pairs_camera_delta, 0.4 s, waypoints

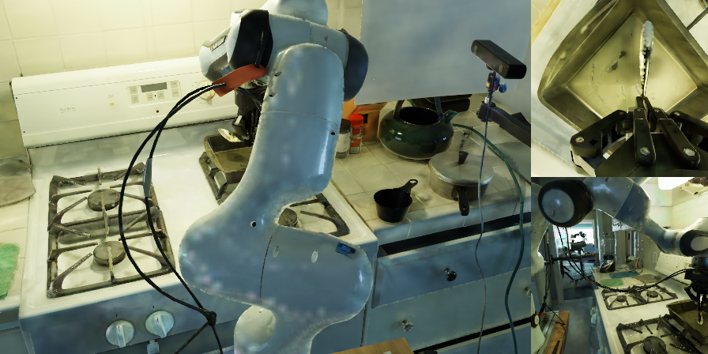R -45 -94 1416, -2 84 54, -47 47 -75, 5. Camera 769, 0 -84 -54

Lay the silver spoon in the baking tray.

position x=+4 y=+40 z=+40 rotation rx=-0.2 ry=-0.6 rz=-1.6 grip=-5
